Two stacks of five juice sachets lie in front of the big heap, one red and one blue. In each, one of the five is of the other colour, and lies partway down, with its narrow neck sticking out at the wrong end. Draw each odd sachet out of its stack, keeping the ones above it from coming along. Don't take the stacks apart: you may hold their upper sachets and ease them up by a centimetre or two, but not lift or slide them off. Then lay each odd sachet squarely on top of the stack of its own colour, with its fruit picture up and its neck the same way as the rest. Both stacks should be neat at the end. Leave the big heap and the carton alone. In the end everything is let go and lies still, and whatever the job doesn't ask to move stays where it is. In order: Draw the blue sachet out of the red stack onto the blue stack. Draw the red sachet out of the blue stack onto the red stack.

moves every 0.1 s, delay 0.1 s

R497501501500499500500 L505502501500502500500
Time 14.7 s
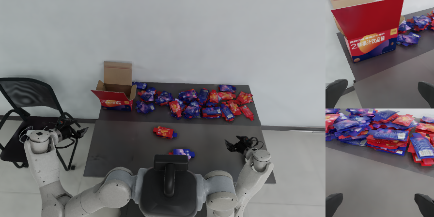C557 R610778376470557576594502535083e583768270 L387747382542559569586500448082e395730271

R493501502499497500500 L509504502500503500500
R485503504499494499500e512493491 L520509504499507501500
R479504505499493499500e514491490 L529513506499511501500
R472509505497490499500 L538517507498515501500
R467508507497488499500 L543520508498516502500e492485513
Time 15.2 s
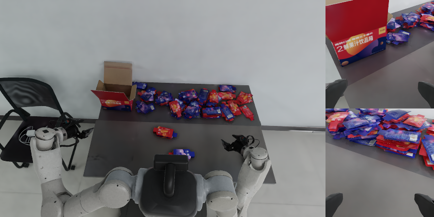C557 R603780378464559573590502543083e587766269 L396751384549560563579500438082e394728273

R462508509497486498500 L549524509498518502500e490480518
R458508510497485498500e520491505 L555528509497521503500
R455508511498483498500e523490508 L558529510497522503500
R454512510497482497500 L558529511498522503500
R452511512497482497500 L557533510498522503500
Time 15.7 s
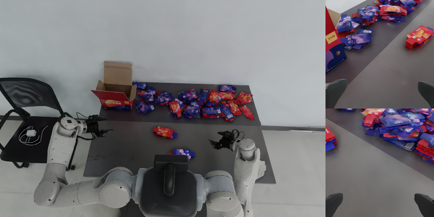C557 R582784382449563558576501565083e595763272 L424763391566564539550501414082e390715288

R451509512497482497500 L556533510497522504500
R452509512498482497466e517492529 L553537509497522506466
R453509512498483497466e516491531 L555537509498522505466
R456510511498484496479 L553532510499521504479
R457508511499484497500 L551529512500520504500
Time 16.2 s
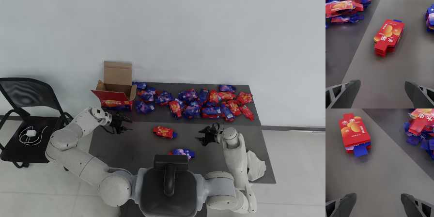C557 R557789387438569537552501585051e601760287 L455779398572569508511500401050e401689327

R461507510499485497500 L546526512500518503500
R465506510499487497500 L542523512500516503500
R470505508499489498500e502493528 L534519511501513503500
R475504507500491498500e503492524 L529515509501511502500
R485504505500494498500 L518510507500508501500e530508516
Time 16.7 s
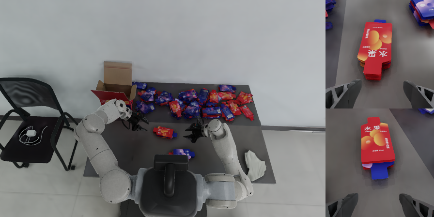C557 R539793391434572521531501595049e600759302 L478791403567573486479500402049e420696349

R489502503500496499500 L512506506501505500500e524503512
R495501502 L501504505
R498500501e503497503 L499502503
Re504497501 L498501502
hold
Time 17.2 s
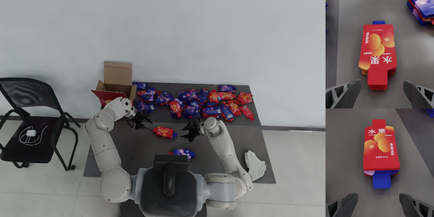C557 R535793392434573518526500596049e600757306 L483793405566573482473500404049e429698354

hold
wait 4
R498504502 L502503501
R496507504 L504506501500499500500
R492512507 L508510502
R489516510500499500500 L510514503e515507506
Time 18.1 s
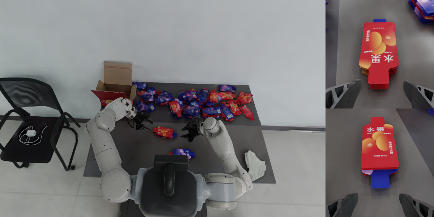C557 R535796393434573518527500596049e599757307 L483796405566573482474500404049e430699354

R485519508e492502510 L512517501e517508506
R484520506e491503508 L509519499
R484520504 L508518498
R485519504 L509516498
R489514503 L507511499
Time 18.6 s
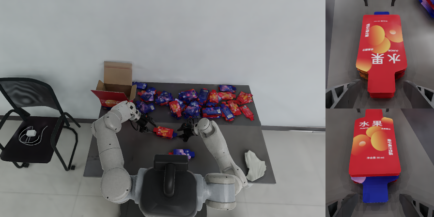C557 R528805396434573518526500597049e595759311 L489804405566573482474500403049e436704357

R492509501 L504508499
R496504501500499500467 L500504500500499501467
R498501500500499500467 L500502500500499501467
R499499500500500500481 L501500500500500500481
R498500500500500500490 L501500497499500500490
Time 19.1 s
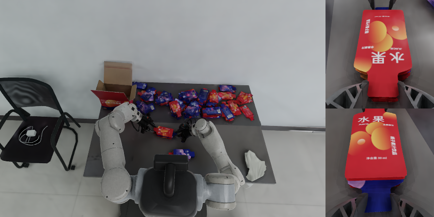C557 R525809397434573517526500597027e592760312 L490807405566573483475501403027e439705358

R498500500501500500490 L501500498499500500490
R499499500501500500490 L501500498499500500490
R499500499
hold
hold
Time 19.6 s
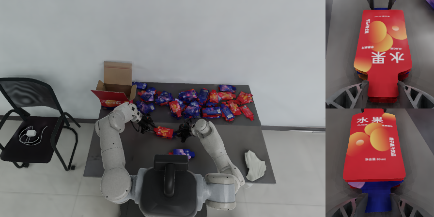C557 R525809397434573518526500597027e592760312 L490807405566573483475500403027e439705358

R500499500 L501498499
R500498500 L501496499
R506498498 L500495500
R514498496 L499495501
R527500493 L500496500
R536500490 L500498500e507494502
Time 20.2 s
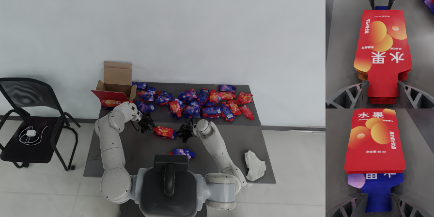C557 R529808396434573518525500597027e595760310 L490805405566573482475500403027e439704358

R543501488 Le509495502
R545500487
R543500487
R541500488
R529493490499499500490 L500503501
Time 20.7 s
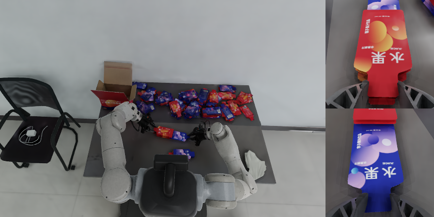C557 R549807390434573518525499597027e604755302 L490805404566573482475499403027e441703358

R520486492 L500506501
R508481495500498500490 L500508501
R502480495500497500490 L499507503e509505502
R499487494501496500490e511488500 L500504503e509502502
R499494494501496500490e511488500 L497503502
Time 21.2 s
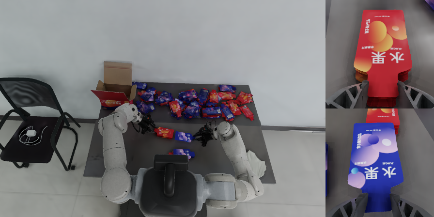C557 R555800387433573514521500598027e609751300 L491808404566573482475499403027e443705359

R499500492500496499490 L498501502
R498499492500495500490 L499500502
R498500491500495500490 L499500502501500500522
R498500491499495500490 L499500502501500500522
R497500490499495500490e508489501 L498499502501500500515
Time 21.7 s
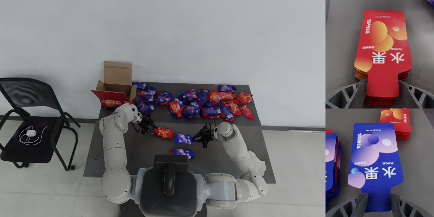C557 R554799382432573509513500599027e612748300 L491809404566573482475500403039e444705359

R498500492500495500490e510488501 L499499502e507497501
R500501492500495499490 L495492502e504492501
R498500493500496499490 L490485502
R498499494500496500490 L485479503
R499500494500497500490 L483478501
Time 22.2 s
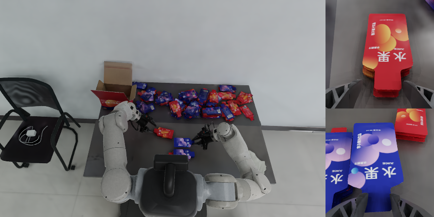C557 R553800378432573503505500600027e615745300 L488804406566573484475501403047e444702359

R501500497e507490501 L486484501
R500500497500499500490e507489502 L491490500
L495497498
L499499498
hold
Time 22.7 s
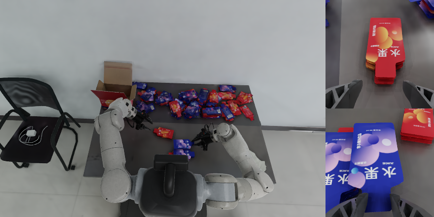C557 R553800376431573501502500600026e616742300 L482798407566574483475501403047e440697358

hold
L500501498
L500501498
hold
hold
hold
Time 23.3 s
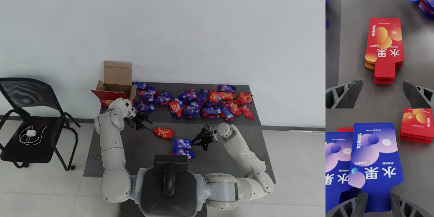C557 R553799376432573501502500600026e617742300 L482798407566573483475501403047e440697358

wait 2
R500500496 L502500494
R500500493 L503499488500498500500
R499501485 L506499475499496500500
R499500480 L508499464499495500500
R499501475500501499490 L514499453499494500500
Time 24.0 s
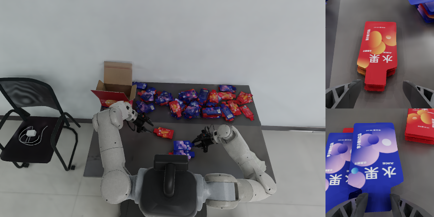C557 R553799373431573502502500600026e618740297 L485798401567573487479501402047e440690357

R499502474 L518498447498494500500
R498503476 L523498442498494500500
R498504480 L526498442499493501500e498476490
R499505488499501500490 L529498444498494500500e497483492
R500505493 L532496448498495499500
